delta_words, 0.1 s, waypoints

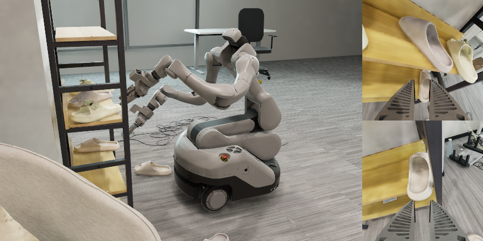R -360 798 1888, -66 70 -27, -18 20 96, 37. L -318 488 1651, -77 61 19, -17 -48 86, 37. Base. Head 0 43. Camera 1174, 0 34 94, 100 0 0

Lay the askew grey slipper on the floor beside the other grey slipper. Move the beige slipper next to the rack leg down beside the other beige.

R left 8 up 7 near 9 tipnear 1 tipright 1 open 1 L left 8 up 8 away 6 ccw 1 tipright 1 open 2 B500500499
